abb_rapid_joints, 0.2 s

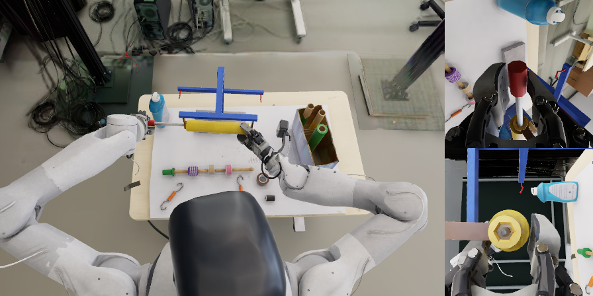R joints 25 -36 -55 -122 83 -34 -24, 486 -88 268, 78 62 0, 0 -1 -100, 43. L joints -26 -32 25 -111 -143 31 49, 511 239 272, 58 -5 -81, 81 -7 58, 21. Camera 8 -3 1213, 40 -1 -92, -2 -100 1
T_ROB_R: MoveAbsJ [24.7,-35.6,-55.3,-122.5,83.1,-33.5,-24.5], vmax, fine, tool0;
T_ROB_R: g_MoveTo 43.3;
T_ROB_L: MoveAbsJ [-26.0,-31.9,25.0,-110.5,-143.2,31.2,49.5], vmax, fine, tool0;
T_ROB_L: g_MoveTo 20.6;

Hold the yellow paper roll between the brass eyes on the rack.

T_ROB_R: g_MoveTo 0.0;
T_ROB_L: MoveAbsJ [-25.8,-33.3,24.7,-110.9,-144.3,29.9,50.5], vmax, fine, tool0;
T_ROB_L: g_MoveTo 15.1;
